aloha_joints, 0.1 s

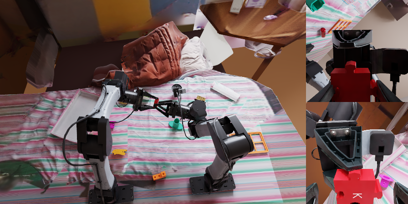R joints 11 98 30 77 -58 60, 333 -21 208, 36 93 8, 59 -16 -79, 81. L joints -12 112 91 -63 71 -57, 342 -5 215, -16 -93 -33, 72 -34 61, 43. Camera -95 31 943, 52 -4 -85, -11 -99 -2
[-0.212, 1.946, 1.593, -1.098, 1.232, -0.994, 0.43, 0.186, 1.714, 0.523, 1.342, -1.007, 1.040, 0.82]

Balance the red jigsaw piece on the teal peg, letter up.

[-0.212, 1.946, 1.593, -1.098, 1.232, -0.994, 0.38, 0.188, 1.721, 0.534, 1.341, -1.004, 1.038, 0.42]
